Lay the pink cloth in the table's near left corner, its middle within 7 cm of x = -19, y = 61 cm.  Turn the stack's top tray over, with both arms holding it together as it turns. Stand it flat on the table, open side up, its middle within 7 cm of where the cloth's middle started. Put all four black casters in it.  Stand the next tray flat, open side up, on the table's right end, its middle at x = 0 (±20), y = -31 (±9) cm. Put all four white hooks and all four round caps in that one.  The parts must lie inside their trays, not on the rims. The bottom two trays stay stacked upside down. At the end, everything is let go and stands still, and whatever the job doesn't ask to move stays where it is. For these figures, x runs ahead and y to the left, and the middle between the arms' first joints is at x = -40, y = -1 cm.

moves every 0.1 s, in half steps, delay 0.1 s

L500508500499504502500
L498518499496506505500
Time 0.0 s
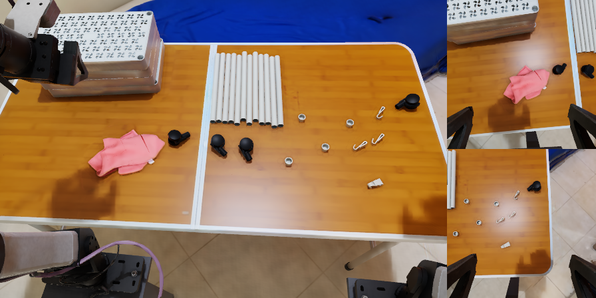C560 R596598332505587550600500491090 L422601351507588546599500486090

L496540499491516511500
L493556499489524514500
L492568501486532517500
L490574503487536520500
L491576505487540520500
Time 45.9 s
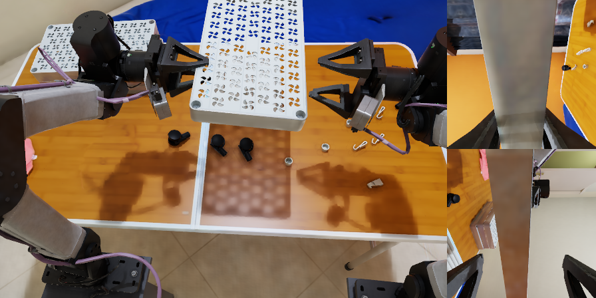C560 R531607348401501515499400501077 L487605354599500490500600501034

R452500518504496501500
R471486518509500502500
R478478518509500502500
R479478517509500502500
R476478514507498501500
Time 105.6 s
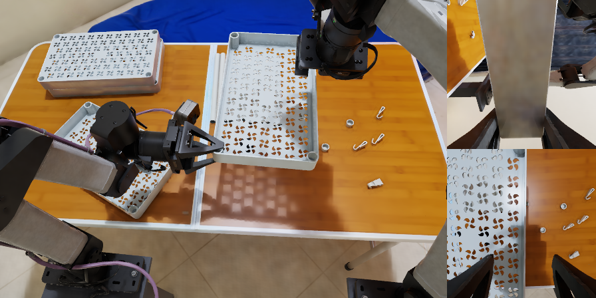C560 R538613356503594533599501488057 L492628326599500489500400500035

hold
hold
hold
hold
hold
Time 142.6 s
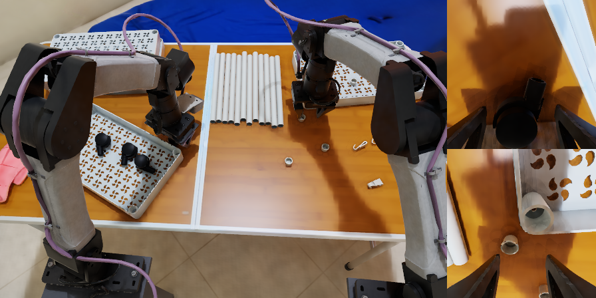C560 R545671373500600494600500500044 L460674361500600499582500443064

R486498512512502504500
R492502507506502502500
R494504501
R494506501
R497512498
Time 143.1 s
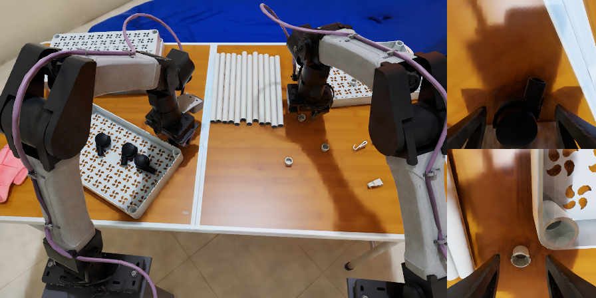C560 R543674375499600497600501498044 L460674361500600499582500443064

R497510495
R500504500
R503498505504502501500
R504496508
R503496505
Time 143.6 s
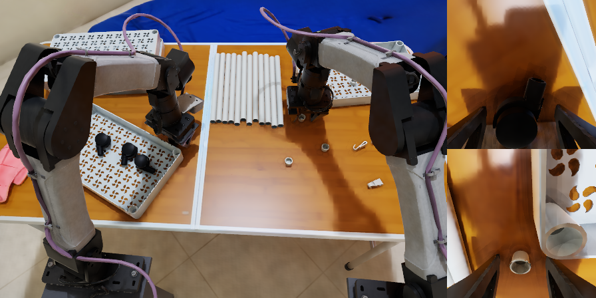C560 R543676375499600498600501498044 L460674361500600499582500443064

R502496501
R502496501
R503496500
R503496500
R503496500
R503496500
R503496500
R501496498
R501496498
R501496498
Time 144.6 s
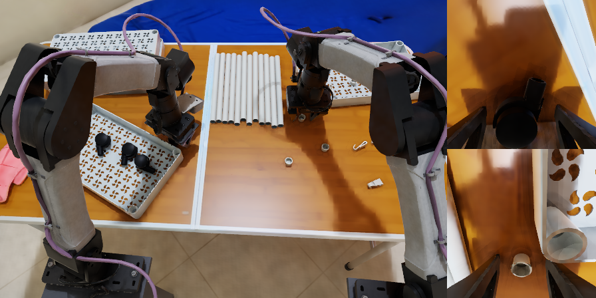C560 R543676375499600499600501498044 L460674361500600499582500443064

R500496500
R500496500
R500496500500500500460 L500500500501500498460
R500496500500498500460 L500500500501500498460
R500496500500498500477 L500500500501500498460
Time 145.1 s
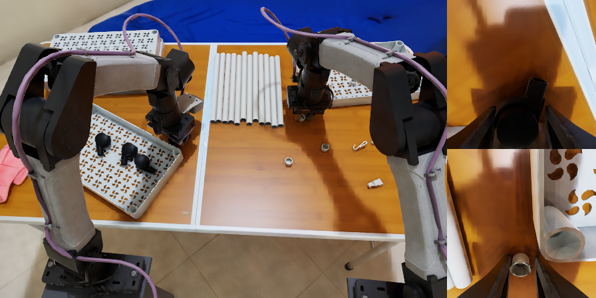C560 R543676375499600499600501498017 L460674361500600499582500443040

R500496500500498500485 L500498500500500500461
R500496500500500500485 L500498500500500500461
R500496500500500500485 L500498500500500500461
R500478500
R499460502
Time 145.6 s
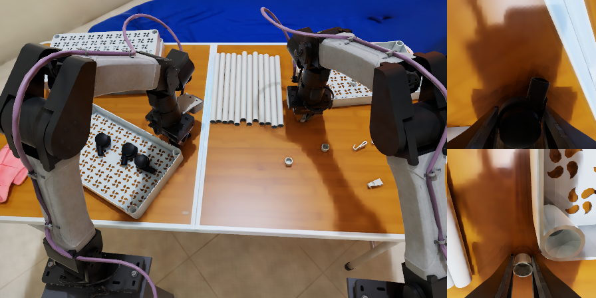C560 R543676375499600499600501498017 L460674361500600499582500443040

R502426507 L500478500
R502396514506500502490 L500460500
R510406526512502504490 L500430500
R519430528515504504490 L499402502
R522460527513506503490 L500388503
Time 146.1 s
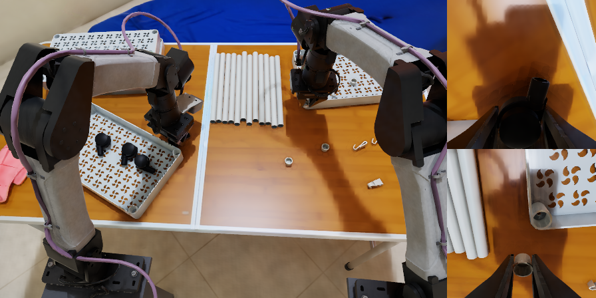C560 R544660378497600505600503496017 L459670360499600498583500444040

R528484545517506504490 L484402488504492498490
R530490565526508506490 L465424467500488500490
R532488585535510507490 L446452446497480500490
R535486594539510508490 L436474436497476500490
R530492591539510508490 L433486434497472500490
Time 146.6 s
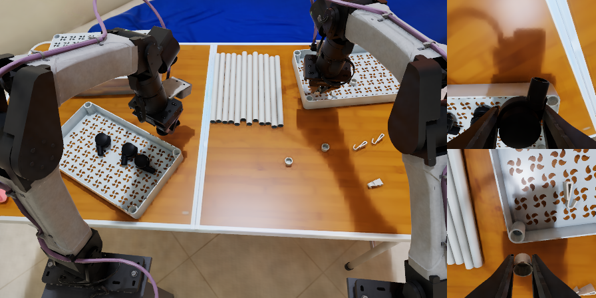C560 R551658386495599514599506490017 L454657357500600501586500448040

R525498587538508507490 L435488440500472500490
R515522571532504505490 L438486446503472500490
R504542559525502504490 L439486449504472498490
R497562546519500502490 L439488451506472499490
R492572539514500501490 L439490451506472499490
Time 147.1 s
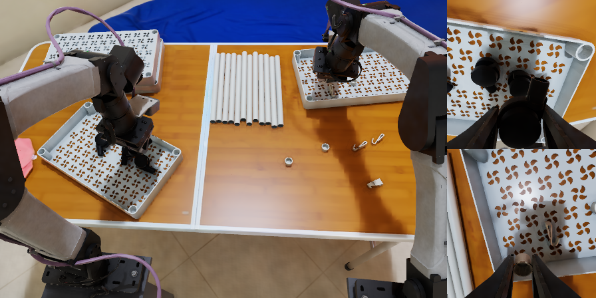C560 R557661396494595529598511485017 L439657343500600498594500465040

R491574534510498500490 L442496454506474499490
R493574528507498501490 L445502456503476500490
R494564521503500500518 L460524470503482500490
R494556513500498500518 L475542483503488500490
R495532509500498500516 L491560498506496499490
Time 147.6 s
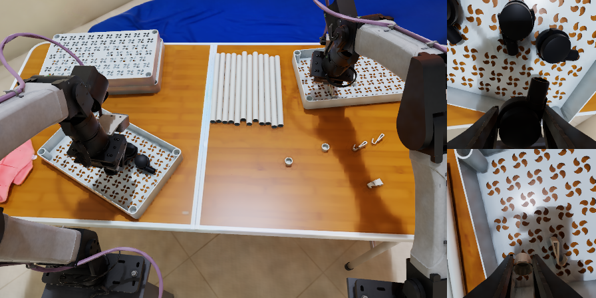C560 R556665399493594535598512486026 L427659333500600497598500481040

R495510506 L498568512508500499490
R498482499498500499500 L502558520508500499490
R502454494497502500500 L501544524508500499490
R501442498 L502524527510500500490
R513438487499514504500 L503510522508500499521
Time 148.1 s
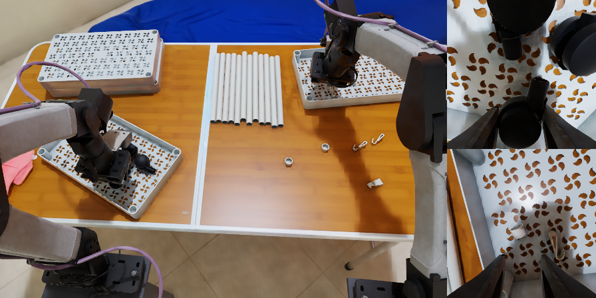C560 R556663397494595531598511486034 L426672332500600498599500483040

R527444473496524505500 L502502514506502499521
R541464456488536506500 L501498508503502500519
R549488442482544506500 L501498506
R552510432477548507500 L502480504
R552518429477550507500 L500462503
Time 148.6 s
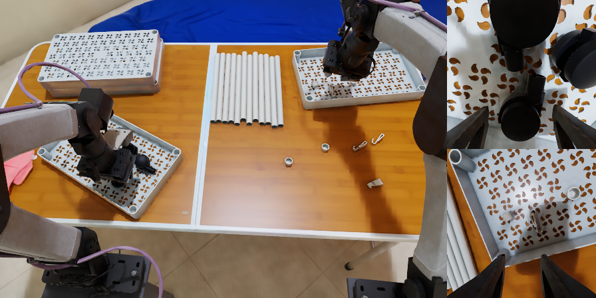C560 R562654390495596528594514469034 L426672333500600500599500483060

R544514438481546505505 L499432507503502500500
R538508449483542505505 L498408512507502501500
R534504458488536503500 L497398510507502501500
R532504459488534503500 L492400507507502501505
R533508455486534502500 L485404506507502501505
